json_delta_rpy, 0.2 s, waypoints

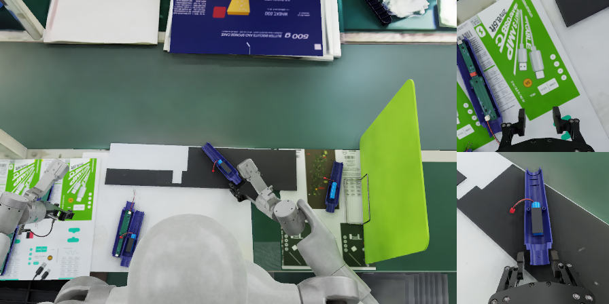R 364 -79 23, 56 50 -66, 65 -76 -1, 37. L 274 442 62, 23 -10 -97, -41 -91 0, 39. Camera 24 -31 1277, 33 -1 -94, -1 -100 1

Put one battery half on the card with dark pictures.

{"right": {"position": {"x": 2.1, "y": 1.1, "z": -5.0}, "rotation": {"roll": 0.0, "pitch": -0.1, "yaw": 0.0}, "grip": 0.38}, "left": {"position": {"x": 0.9, "y": -114.3, "z": 5.5}, "rotation": {"roll": -3.1, "pitch": 0.7, "yaw": 3.9}, "grip": 0.56}}
